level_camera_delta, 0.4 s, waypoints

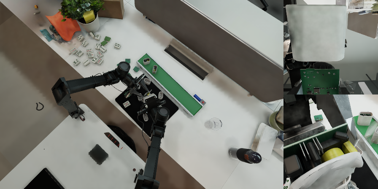R 27 897 198, -38 43 82, 91 2 41, 47. L 20 836 210, 78 16 -61, 61 0 79, 38. Camera 1071, 0 97 24, 100 0 0

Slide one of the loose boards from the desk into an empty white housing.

R500501500500501501489 L500509500500500500488
